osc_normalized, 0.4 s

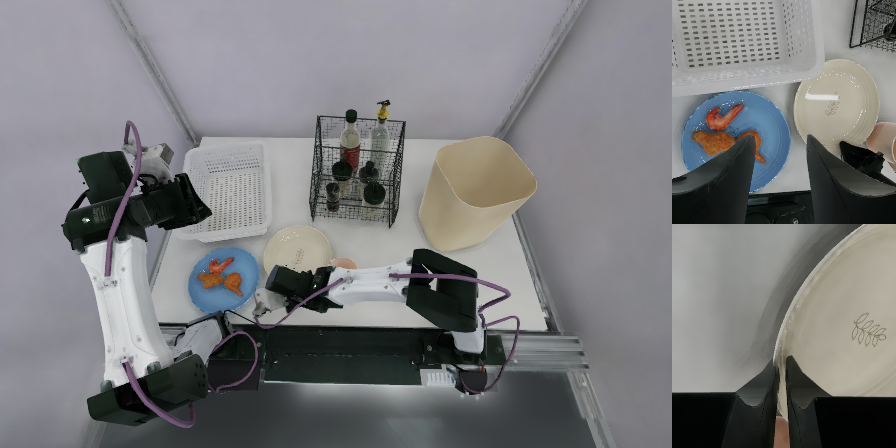R 158 117 24, 32 42 -85, 85 27 45, 4. L 234 325 287, 73 -15 -67, 5 -96 27, 37. Camera -123 10 837, 51 2 -86, 2 -100 -1

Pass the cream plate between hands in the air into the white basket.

[-0.210, 0.052, 0.365, -0.021, 0.022, 0.239, 1.00, -0.095, -0.266, -0.009, -0.160, 0.080, 0.058, 0.17]
